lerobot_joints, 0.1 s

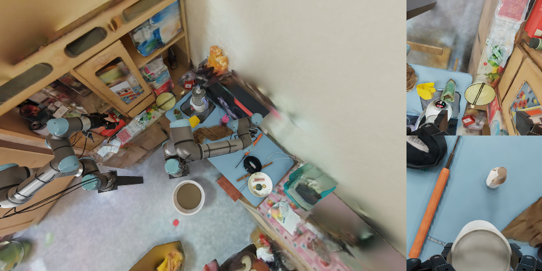R joints 3 -70 87 -109 -89 -57, 169 -928 202, 1 -3 -100, 50 87 -2, 73. L joints 22 -113 98 -106 -78 -19, 336 -24 499, 38 -39 -84, 71 70 0, 87. Camera -124 -517 1425, 26 -5 -96, -19 -98 0
{"right_j1.pos": 2.9, "right_j2.pos": -69.8, "right_j3.pos": 87.0, "right_j4.pos": -109.0, "right_j5.pos": -89.3, "right_j6.pos": -56.8, "right_grip.pos": 83, "left_j1.pos": 22.1, "left_j2.pos": -113.2, "left_j3.pos": 98.5, "left_j4.pos": -106.1, "left_j5.pos": -78.2, "left_j6.pos": -19.3, "left_grip.pos": 99}

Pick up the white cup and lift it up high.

{"right_j1.pos": 8.7, "right_j2.pos": -82.0, "right_j3.pos": 98.5, "right_j4.pos": -107.9, "right_j5.pos": -89.8, "right_j6.pos": -51.0, "right_grip.pos": 37, "left_j1.pos": 22.1, "left_j2.pos": -113.2, "left_j3.pos": 98.5, "left_j4.pos": -106.1, "left_j5.pos": -78.2, "left_j6.pos": -19.3, "left_grip.pos": 100}
